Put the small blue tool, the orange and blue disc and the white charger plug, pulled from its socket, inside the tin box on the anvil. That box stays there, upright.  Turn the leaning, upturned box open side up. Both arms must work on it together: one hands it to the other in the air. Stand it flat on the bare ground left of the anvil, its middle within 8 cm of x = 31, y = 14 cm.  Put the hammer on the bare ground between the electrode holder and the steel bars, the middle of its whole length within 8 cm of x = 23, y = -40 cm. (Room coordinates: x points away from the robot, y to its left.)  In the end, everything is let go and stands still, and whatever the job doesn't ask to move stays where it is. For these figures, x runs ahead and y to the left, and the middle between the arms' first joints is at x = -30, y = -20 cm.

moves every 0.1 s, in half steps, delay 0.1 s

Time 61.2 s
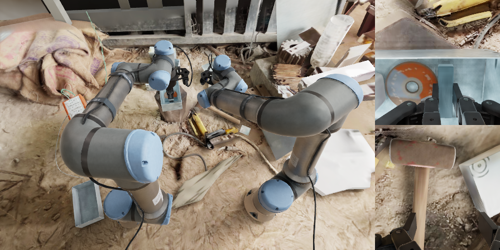C559 R540727433502598518545483588076 L476701409500600500515500401018

L500512498500500500515
L500506500500500500515
L500502498500500500515
L500500500500500500507
hold
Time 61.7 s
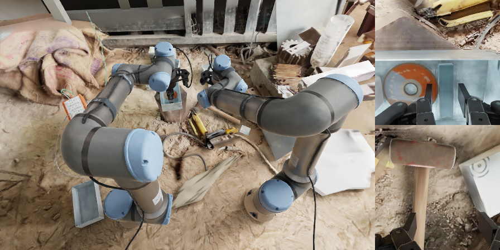C559 R540727433502598518545483588076 L476703409500600500515500401033

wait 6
L500454500
L500408500
L478382507500504494500
L455392511503508486500
L425408519503512476500
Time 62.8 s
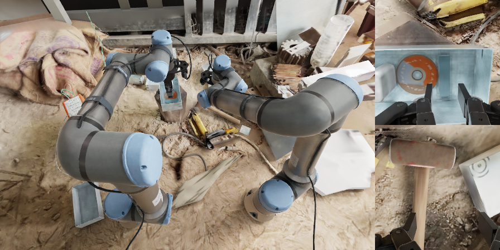C559 R540727433502598518545483588076 L473686410504600500513499401033

L415414521504512472500
L406420524502514470506
L408418524502514470506
L408418524504516470505
L408422524504514470500
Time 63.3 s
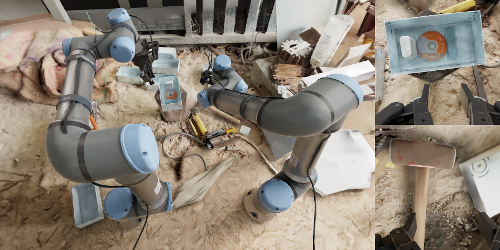C559 R540727433502598518545483588076 L453667415527596500502500400039

L408422524504514470505
L406422524502514470506
L406420524502516470505
L406422524502516470500
L441450516501510480500
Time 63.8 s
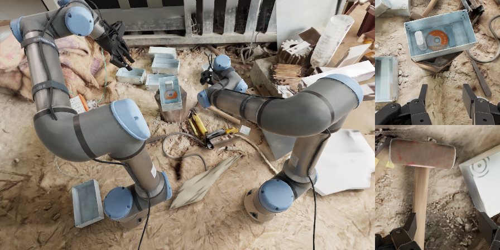C559 R540727433502598518545483588076 L432649420548587498491503400044

L476480507500504492500
hold
hold
hold
hold
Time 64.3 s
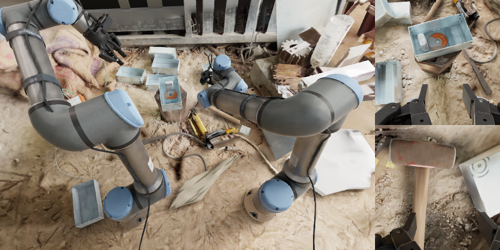C559 R540727433502598518545483588076 L428647421551586497489503401044

R500502506502496500500
R499504522506490500500
R499508544514482501500
R502510568522474499500
R505510586530466498500
R510510597534460494500
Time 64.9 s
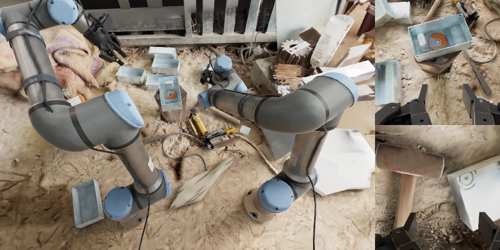C559 R539728444498595530531472591076 L429647421551586497489503401044

R516508601539458492500
R522502604543456487500
R530498600545458483500
R537494590545460479500
R541490579542466477500
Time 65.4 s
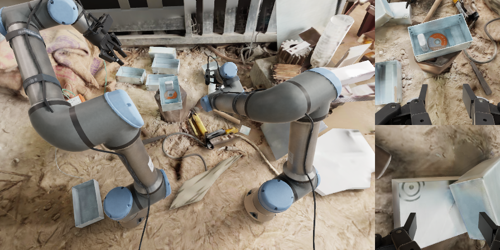C559 R544728467492581558497441581076 L429647421551586497489503401044

R544488567540470474500
R543488555536476474500
R537488542531482478500
R530492528523488481500
R521494515515492489500
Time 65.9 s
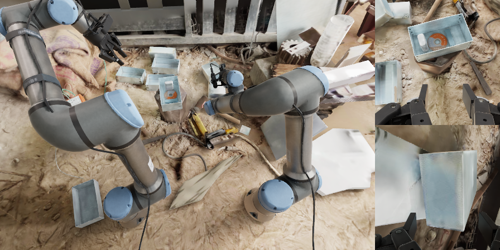C559 R552725478493564577472425560076 L429647421551586497489503401044

R512498507506496494500
R504502500
hold
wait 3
R499508510
R501516518
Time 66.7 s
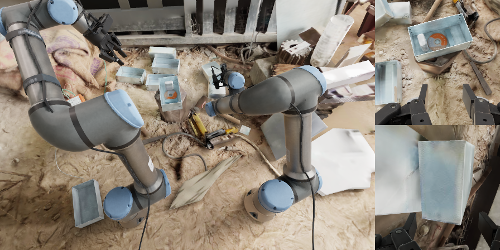C559 R554725479493562578469424557076 L429647421551586497489503401044

R500520528
R501514522500498500500
R499512520
R499512518
R499510518
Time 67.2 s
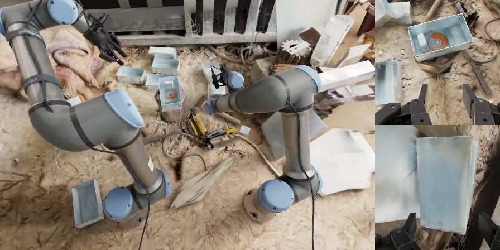C559 R553728484493562578468424557076 L429647421551586497489503401044

R499506516
R497504514
R497504514
R499502510500500500460
R500500504500500500460
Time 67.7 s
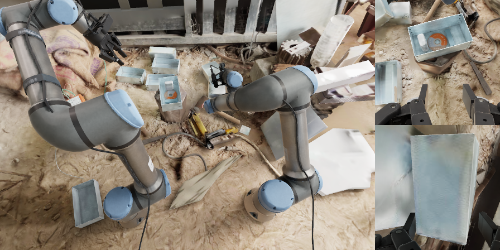C559 R553730487493562578468424557075 L429647421551586497489503401044

R502500502500500500460
R500498500500500500460
R500498500500500500460
R500498500500500500460
hold
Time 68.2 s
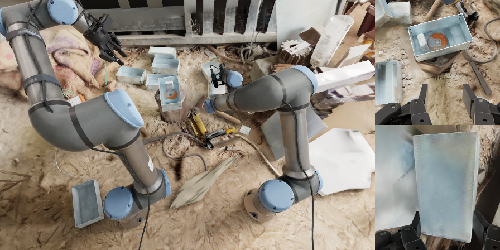C559 R553730487493562578468424557063 L429647421551586497489503401044

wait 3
R500488500
R500476500
R500466502
R500464502
R500434502500500500460
R500406502500500500460
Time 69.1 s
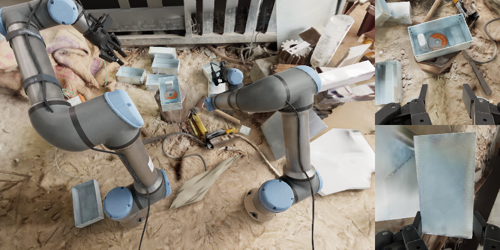C559 R553725487493562578468425558060 L429647421551586497489503401044

R494378500502494494460
R488374497503488488460
R478386493505480476460
R473402490504476470460
R469418488506472464490
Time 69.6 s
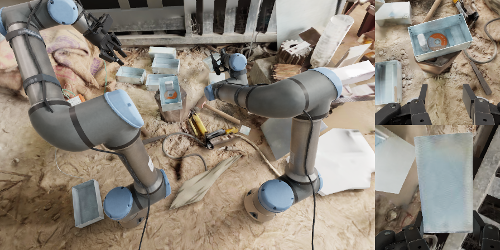C559 R550700486493562578453429553057 L429647421551586497489503401044

R469416488504472466490
R469416488506472464490
R469416488504472466490
R469416488504472464490
R469416488504472466490
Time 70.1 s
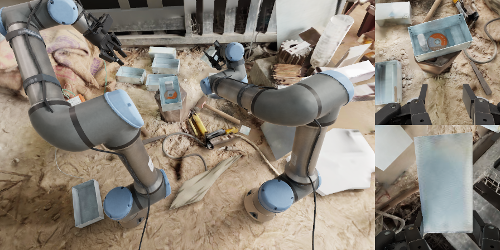C559 R543682483493563578425445537057 L429647421551586497489503401044

R480444493503482478490
R492472498503492490490
R500494502
R500494502
R498494502
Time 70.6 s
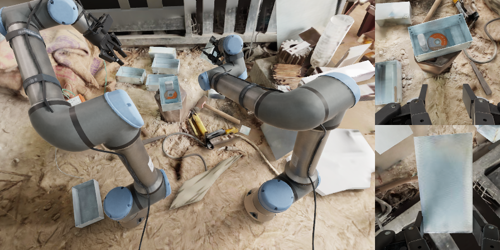C559 R541676482493562578417453530057 L429647421551586497489503401044

R498496500
R498496500
hold
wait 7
R496500500500496498490
R488500499500492496490
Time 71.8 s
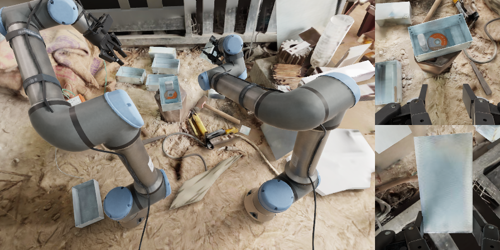C559 R541675482493562578417453530057 L429647421551586497489503401044

R478498497500486492490
R472498494501482490490
R464496494501476486490
R460494494503472484490
R452492491503468482490
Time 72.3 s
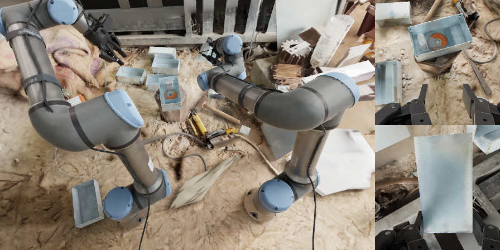C559 R534675480486562577410460516057 L429647421551586497489503401044

R449492489505466482490
R443492486505462478490
R441490484507460476490
R435488480510456475490
R433488478510454475490
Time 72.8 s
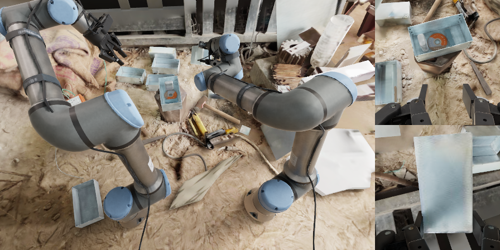C559 R522673477475562574404476487057 L429647421551586497489503401044

R429486476512450475490
R427486474514448473490
R424484469518446473490
R424482467520446473490
R424480463522444473490
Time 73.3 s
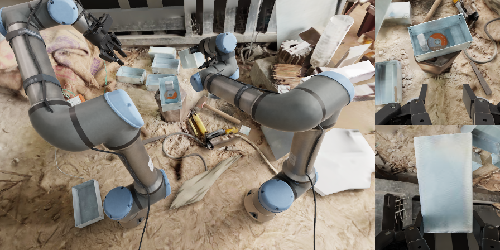C559 R505670470459561567415500448057 L429647421551586497489503401044

R422480461524442473490
R422478457528442474490
R422478457530442474490
R427478453532442476490
R429476452532442476490
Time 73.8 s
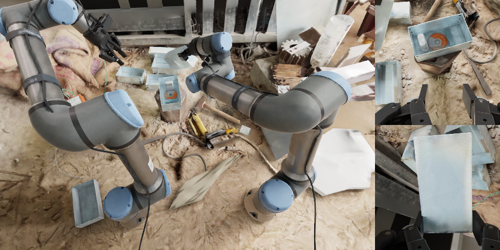C559 R488666461443558557449529419057 L429647421551586497489503401044

R429476450533444478490
R431474448535444480490
R433476448537444482490
R437474446537446484490
R439474446539448484490
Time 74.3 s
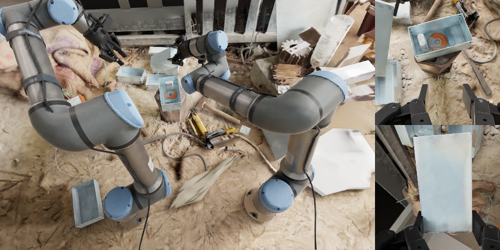C559 R473661449429554544493557418057 L429647421551586497489503401044

R443476446539450486490
R447472447539450488490
R451472447537454492490
R455474449537456492490
R457476451536460494490
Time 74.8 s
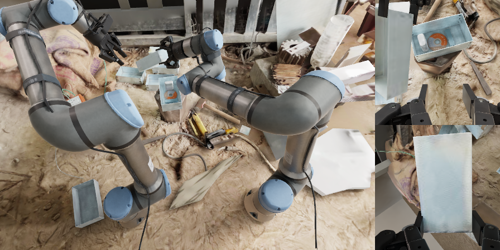C559 R462656437419550531525577442057 L429647421551586497489503401044

R461478454536462494490
R465478456532464496490
R471478458530466498490
R474480462528470500490
R476486464526474500490
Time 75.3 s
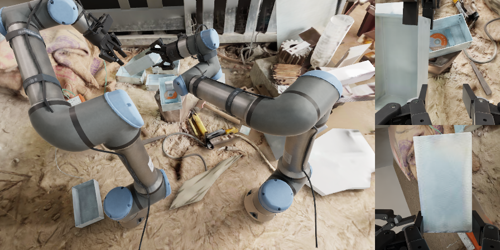C559 R454651427413546520540588473057 L429647421551586497489503401044

R480488471522478499490
R484490475518482499490
R487490481514486501490
R491490485510488501490
R495492492506492500490
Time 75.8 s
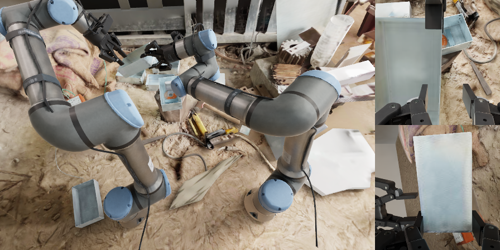C559 R451649422411543514542590491057 L429647421551586497489503401044

R496498496
hold
hold
hold
hold
L504508500500500500476
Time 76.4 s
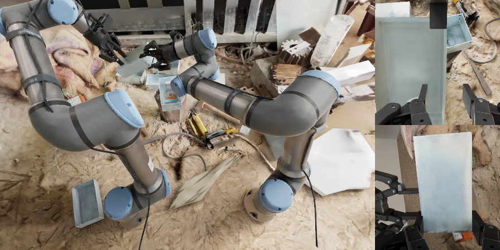C559 R450648421411543513543590493057 L429647421551586497489503401044

L508516498502500500476
L512520499502500500478
L510518499502500500493
L510516501
L508516498
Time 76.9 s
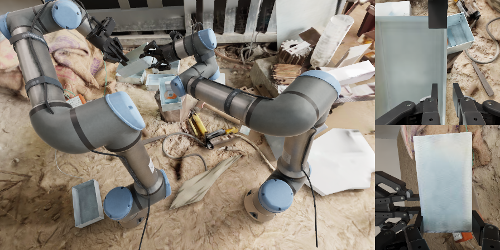C559 R450649421411543513543590493057 L430650421551586498489504401020

L508514498
L506512498
L506510500
L506510500
L506510500
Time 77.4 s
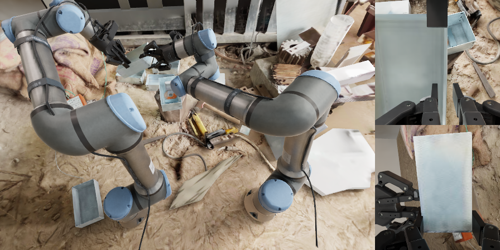C559 R450649421411543513543590493057 L432653421551586498489504401020

L506508498
L504506498
L504506500
L504506500
L504506500500502500500
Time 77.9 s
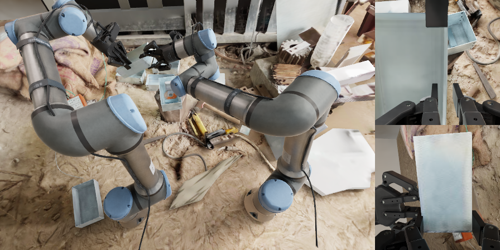C559 R450649421411543513543590493057 L433655421551586498489504401020

L504506500
L502506500
L502506500
L502506500
L502506500
